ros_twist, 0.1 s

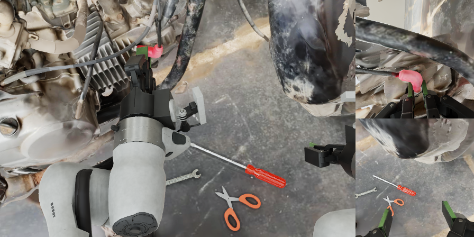R 350 -371 395, 47 -1 -88, -1 -100 1, 88. L 553 -18 464, 97 -10 -21, -22 -20 -95, 17. Camera 138 -37 1183, 36 -4 -93, -11 -99 0

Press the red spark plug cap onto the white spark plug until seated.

right_twist: {linear: {x: 0.000, y: 0.000, z: 0.000}, angular: {x: 0.00, y: 0.00, z: 0.00}}
right_gripper: {position: 0.088}
left_twist: {linear: {x: 0.003, y: 0.003, z: -0.001}, angular: {x: 0.00, y: 0.00, z: 0.00}}
left_gripper: {position: 0.000}
